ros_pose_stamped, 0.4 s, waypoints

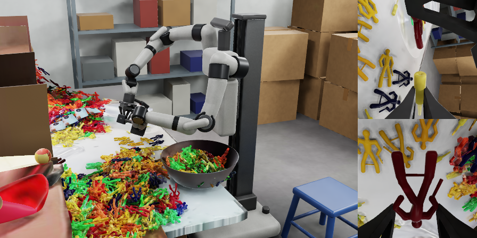R 429 -199 134, 28 16 -95, -5 99 15, 42. L 368 -118 126, -30 -88 -37, -40 -23 89, 8. Camera 853 1689 836, -33 -88 -34, -93 36 0
right_pose: {position: {x: 0.4289, y: -0.1991, z: 0.1336}, orientation: {x: -0.013, y: 0.987, z: 0.080, w: 0.141}}
right_gripper: {position: 0.0423}
left_pose: {position: {x: 0.3683, y: -0.1177, z: 0.1265}, orientation: {x: 0.785, y: -0.259, z: -0.005, w: 0.562}}
left_gripper: {position: 0.0077}

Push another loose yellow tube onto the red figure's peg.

right_pose: {position: {x: 0.4315, y: -0.1908, z: 0.1428}, orientation: {x: -0.008, y: 0.985, z: 0.084, w: 0.152}}
right_gripper: {position: 0.0371}
left_pose: {position: {x: 0.3664, y: -0.1399, z: 0.1226}, orientation: {x: 0.783, y: -0.239, z: -0.009, w: 0.574}}
left_gripper: {position: 0.0015}
